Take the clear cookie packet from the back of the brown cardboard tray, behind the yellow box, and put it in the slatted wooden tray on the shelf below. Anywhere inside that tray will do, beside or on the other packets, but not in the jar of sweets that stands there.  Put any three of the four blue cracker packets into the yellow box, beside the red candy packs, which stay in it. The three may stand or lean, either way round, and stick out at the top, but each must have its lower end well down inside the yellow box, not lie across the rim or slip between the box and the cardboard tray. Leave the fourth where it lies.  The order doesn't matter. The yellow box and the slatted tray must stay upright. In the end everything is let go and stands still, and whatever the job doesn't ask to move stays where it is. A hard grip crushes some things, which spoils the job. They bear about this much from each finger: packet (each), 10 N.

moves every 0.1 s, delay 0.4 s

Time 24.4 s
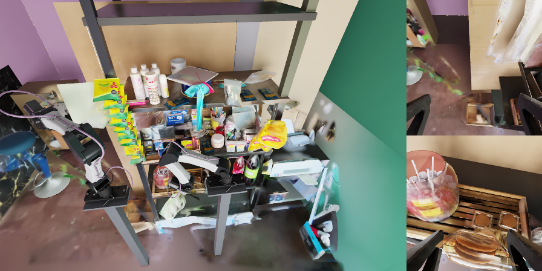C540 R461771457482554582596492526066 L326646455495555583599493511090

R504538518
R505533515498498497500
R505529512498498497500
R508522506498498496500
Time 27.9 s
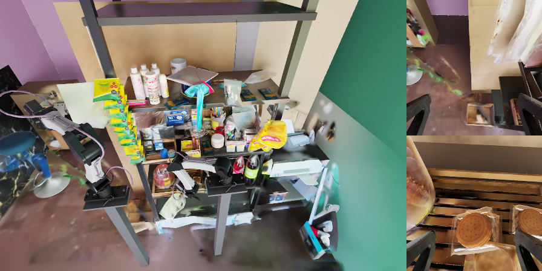C540 R464800472484552584598500519082 L326646455495555583599493511090

R502486487
R505473476499500500500
R506465465497499500500
R511454460495497493500
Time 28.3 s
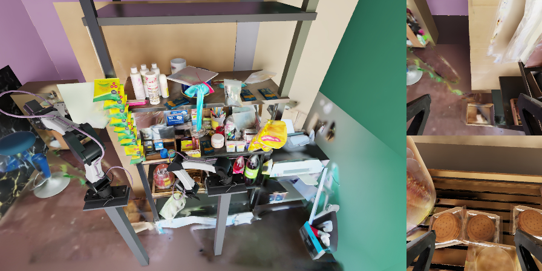C540 R464800472484552584598499519082 L326646455495555583599493511090

R516447461493495485500
R523442466491492476500
R529441470489489468500
R536445472487486465508
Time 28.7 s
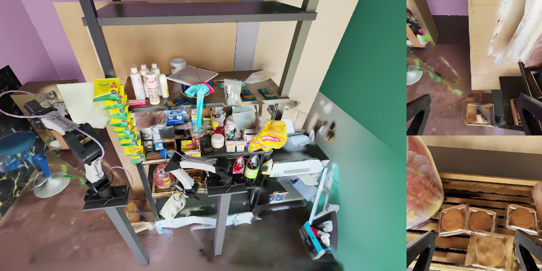C540 R464788463482554582597497523082 L326646455495555583599493511090

R541450471485484463508
R544456472483483465505
R546460474482483467500
R547464478482484471500
